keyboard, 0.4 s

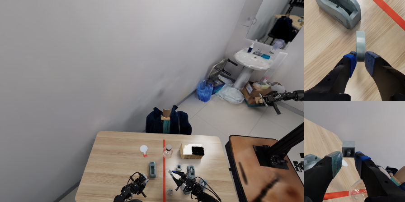R 137 1101 335, -83 -22 50, 52 -60 60, 17. L -62 1173 290, 47 77 43, 68 0 -74, 11. Camera 1278, 0 73 69, 100 1 0

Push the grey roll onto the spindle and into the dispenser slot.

R> a29 f7 s2 i1 q5 j1 x14 L> d40 r34 w26 k2 q6 j2 x11
